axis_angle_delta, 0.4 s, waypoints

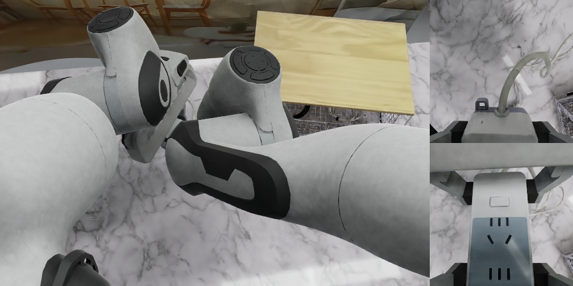R 450 23 239, 8 23 -97, 86 -51 -5, 48. L 487 86 236, -13 -23 -97, 87 -50 0, 48. Camera 87 40 960, 45 -4 -89, -9 -100 0

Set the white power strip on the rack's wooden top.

right position: -0.2 0.0 0.1; rotation: -0.08 0.14 0.99 0.4; gripper: 0.5
left position: 0.2 -0.1 -0.1; rotation: 0.02 -0.98 0.22 0.1; gripper: 7.7
